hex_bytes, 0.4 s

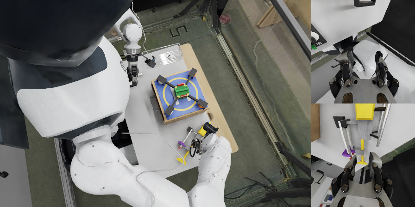R 220 984 25, -13 99 6, 81 14 -57, 35. L -121 860 357, -3 65 -76, 34 -71 -62, 62. Camera 1072, 0 96 27, 100 0 0

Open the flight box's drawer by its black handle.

800800800800800800B738D68508B36F19A94EE8EE
